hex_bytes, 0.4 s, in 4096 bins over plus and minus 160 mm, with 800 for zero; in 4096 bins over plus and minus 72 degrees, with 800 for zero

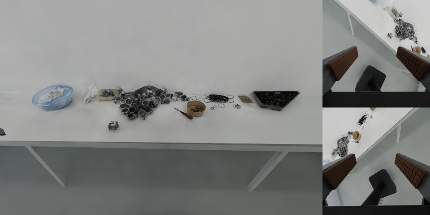R 503 294 235, -7 82 57, 77 41 -50, 75. L -486 356 273, 1 82 58, 78 -37 50, 75. Base. Head 0 39. Camera 798, 0 64 77, 100 -1 0

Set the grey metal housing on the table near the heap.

80080080080080080002E8008008008008008000009007E2808800800
